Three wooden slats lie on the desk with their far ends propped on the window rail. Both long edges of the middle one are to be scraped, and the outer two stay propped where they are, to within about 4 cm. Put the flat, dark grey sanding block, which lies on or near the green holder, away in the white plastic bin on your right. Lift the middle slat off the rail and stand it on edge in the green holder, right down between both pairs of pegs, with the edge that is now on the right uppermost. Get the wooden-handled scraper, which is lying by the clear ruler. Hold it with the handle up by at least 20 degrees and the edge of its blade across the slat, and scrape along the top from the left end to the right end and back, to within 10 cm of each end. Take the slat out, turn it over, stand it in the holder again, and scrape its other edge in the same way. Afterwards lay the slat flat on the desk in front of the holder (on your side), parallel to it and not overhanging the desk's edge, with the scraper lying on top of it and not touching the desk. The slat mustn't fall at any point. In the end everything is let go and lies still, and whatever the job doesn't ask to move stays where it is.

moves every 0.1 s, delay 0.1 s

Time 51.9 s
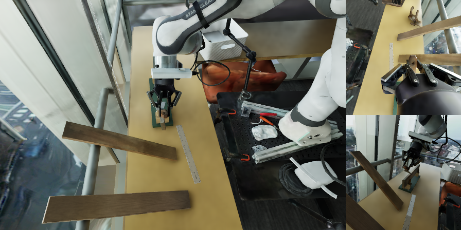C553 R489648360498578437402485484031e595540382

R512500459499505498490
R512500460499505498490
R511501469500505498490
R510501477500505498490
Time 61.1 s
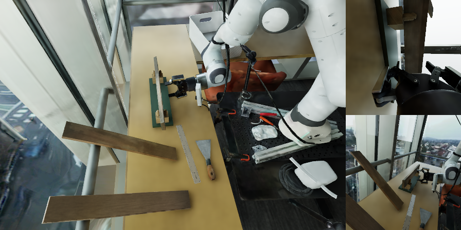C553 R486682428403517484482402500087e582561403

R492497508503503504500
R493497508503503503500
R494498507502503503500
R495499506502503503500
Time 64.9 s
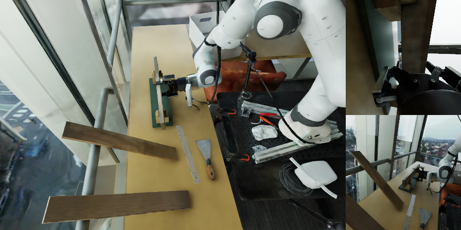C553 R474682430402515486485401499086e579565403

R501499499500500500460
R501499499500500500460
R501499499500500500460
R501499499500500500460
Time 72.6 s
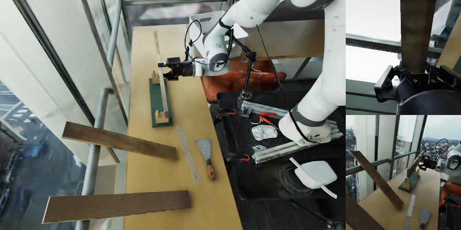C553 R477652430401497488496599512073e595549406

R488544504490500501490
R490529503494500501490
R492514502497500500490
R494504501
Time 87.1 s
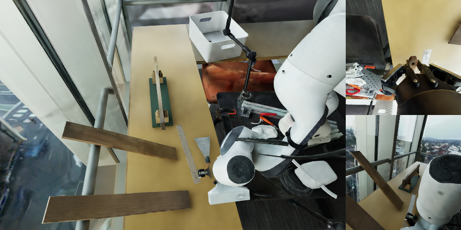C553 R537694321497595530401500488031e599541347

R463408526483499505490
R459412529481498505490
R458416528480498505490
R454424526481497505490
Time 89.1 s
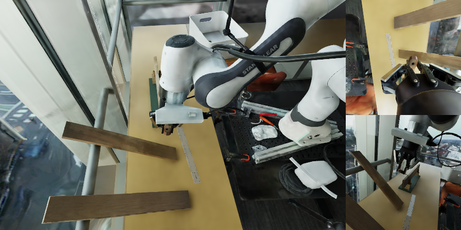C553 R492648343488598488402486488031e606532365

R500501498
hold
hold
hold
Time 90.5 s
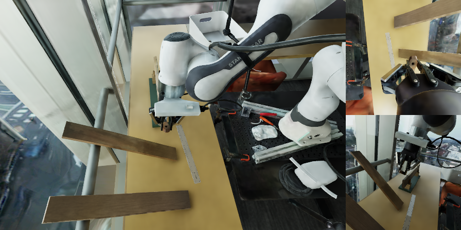C553 R490652350489597480402486489031e604534368

R495504549495498499490
R494501544495498499490
R494500543495498499490
R493500543495499499490
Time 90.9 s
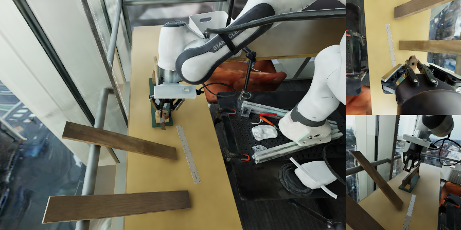C553 R489653366489596476402486489031e602535372

R493501544495499500490
R493501545495499500490
R493501545495499500490
R493501546496499499490
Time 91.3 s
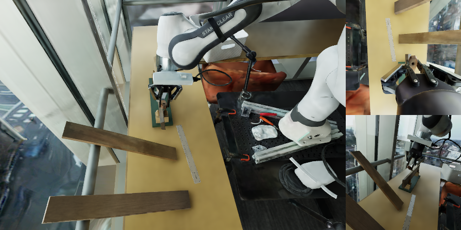C553 R488652379490595472402486489031e600536376

R493501546496499499490
R492501546496499500490
R492501545496499500490
R492502546496499500490
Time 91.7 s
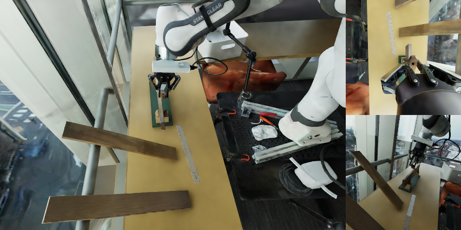C553 R486652392490595470402486489031e597539381

R492502546496499500490
R491501546496499500490
R491502547496499500490
R490501547495499500490
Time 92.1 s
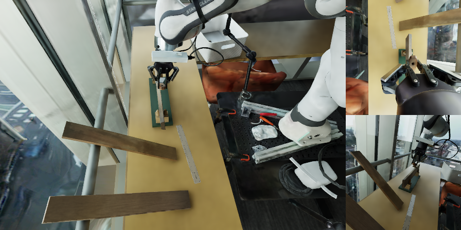C553 R485652405491594467402486489031e593542386

R490502548495499500490
R490502548495499500490
R490502549496499500490
R489502549496500500490
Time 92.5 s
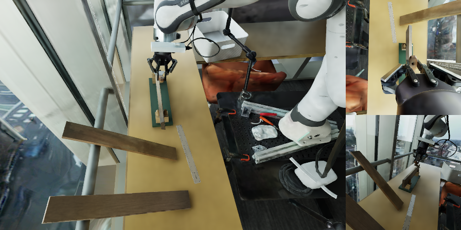C553 R484652419492593464402487488031e590547392

R489502549496500500490
R489502547496500500490
R490502544496499500490
R491501535497500501490
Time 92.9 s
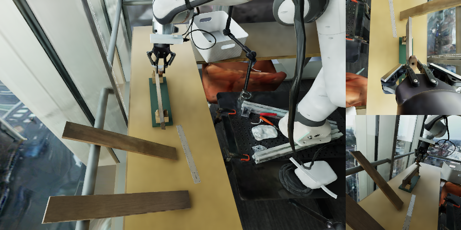C553 R482651431493592461402487488031e586553398

R492501527497500501490
R495499505496500501490
R498496487494499500490
R500495472493499500490
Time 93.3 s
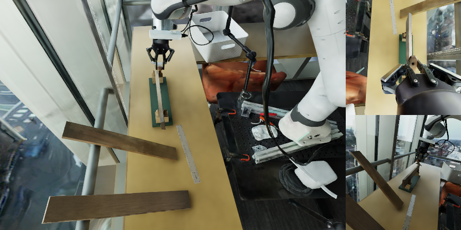C553 R481652437493591459402487488031e584558402

R503493461492499500490
R505493455493500500490
R509493452494501500490
R512492450495501500490
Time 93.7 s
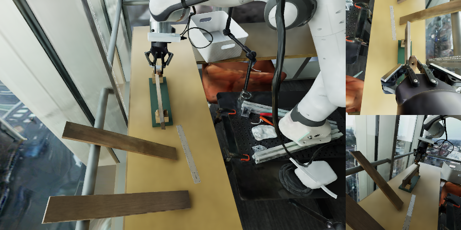C553 R480651427495588454402487486031e584557401

R514492450496502500490
R514493451496503500490
R514494452497504500490
R515494453497504500490
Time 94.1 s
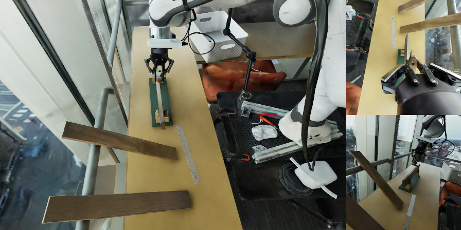C553 R481651413496586449402486484031e586553396

R515495453497504500490
R515495453498504500490
R515495453498504500490
R515495453498504499490
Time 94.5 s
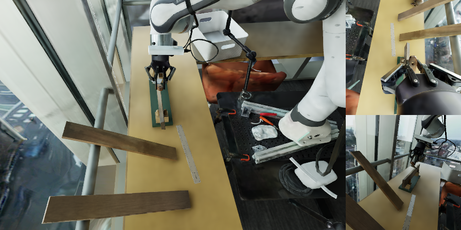C553 R483650399496584446402486485031e589548392

R515495453498504499490
R514495454498504499490
R514495454498504500490
R514495455498504500490
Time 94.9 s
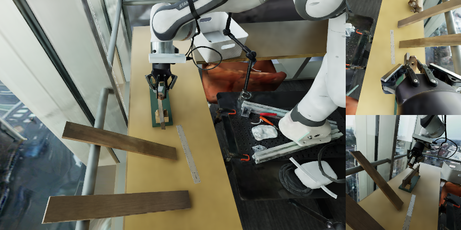C553 R485650385497583444402486485031e591545388

R515496455498504500490
R515496455498504499490
R515496455498504499490
R514496455498504499490
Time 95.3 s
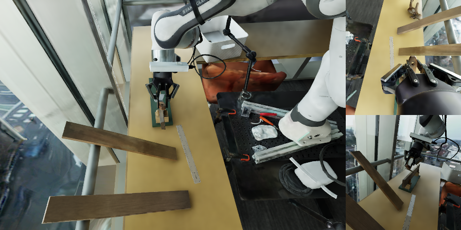C553 R487649371497581441402486485031e593542384

R514496455498503499490
R514496455498503499490
R514496456498503499490
R514497457497504499490
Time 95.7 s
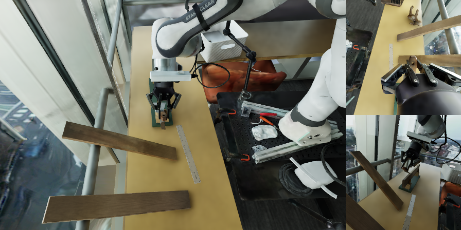C553 R489649357498579438402486485031e594540381

R514497458497504499490
R513497467498504499490
R511497475499504499490
R510497487500504500490
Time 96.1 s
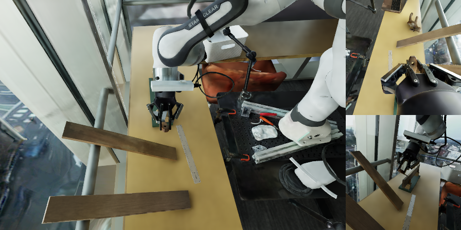C553 R490649345499576435402486485031e595539378

R508497495501504500490
R508498500501504500490
R507498501501504500490
R507498501501503500490
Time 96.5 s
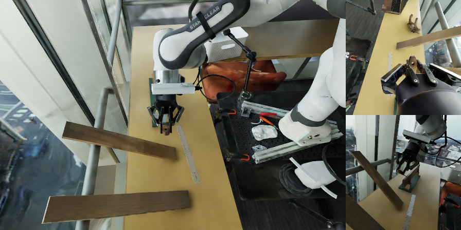C553 R491649342499575434402486486031e596539378

R507498501501503500490
R507498501501503499490
R505497501
R503497501
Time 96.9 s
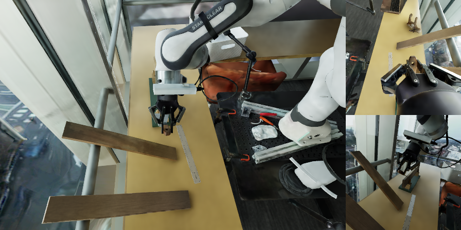C553 R492649342498576435402486487031e597538377

R501498501
hold
R498501501
R498502500
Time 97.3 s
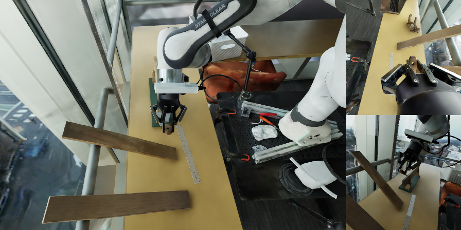C553 R493648342497576435402486489031e598537378

R498502500
R498502499
R498502499
R498502500
R498502500
R498502500
R503496498
R509490495
R522485489502500500490
R535481484503500500490
R551493478507500500490
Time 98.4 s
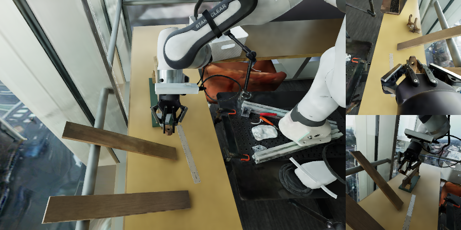C553 R494647341498576435402487488031e600536377

R562506475511501500490
R573523472516501499490
R580535470519501498490
R583543472521501498490
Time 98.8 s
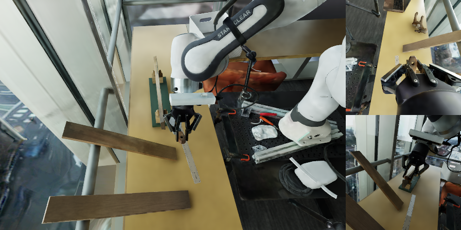C553 R508650332499581442401489488031e608531372

R582547475521501499490
R575553480521501499490
R568559485521501499490
R549567493520501499490
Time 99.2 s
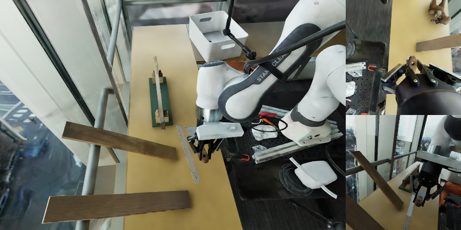C553 R530666322501591458401495488031e614529366

R533574498518501499490
R516574501515500499490
R506574503512500498490
R499564505508500499490
